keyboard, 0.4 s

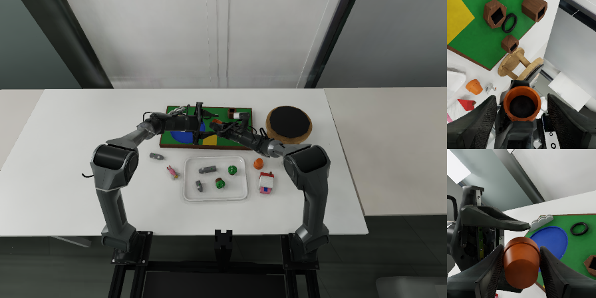R -27 745 564, -81 15 56, 51 64 57, 43. L -37 742 565, 86 41 29, 12 -72 68, 63. Camera 907, 0 86 52, 100 0 0

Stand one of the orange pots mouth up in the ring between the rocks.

R> x14 L> x1
